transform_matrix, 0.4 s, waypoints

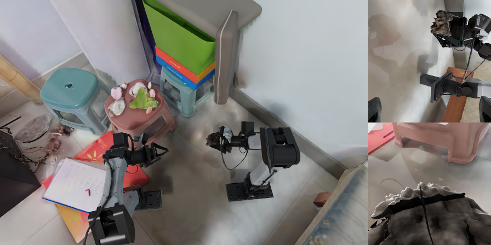R 260 -134 138, 29 86 -42, 94 -34 -4, 67. L 172 133 257, 18 -85 -50, 6 -50 87, 86. Camera -105 41 1089, 45 -3 -89, -9 -100 -2
right matrix: 0.175 0.940 0.292 0.260 0.386 -0.339 0.858 -0.134 0.906 -0.038 -0.422 0.138; gripper: 0.067
left matrix: 0.982 0.059 0.182 0.172 0.187 -0.497 -0.847 0.133 0.040 0.866 -0.499 0.257; gripper: 0.086

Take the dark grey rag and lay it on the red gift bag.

right matrix: 0.015 0.998 -0.065 0.204 0.257 0.059 0.965 0.007 0.966 -0.032 -0.256 0.185; gripper: 0.063
left matrix: 0.982 0.058 0.182 0.172 0.187 -0.497 -0.847 0.133 0.041 0.866 -0.499 0.257
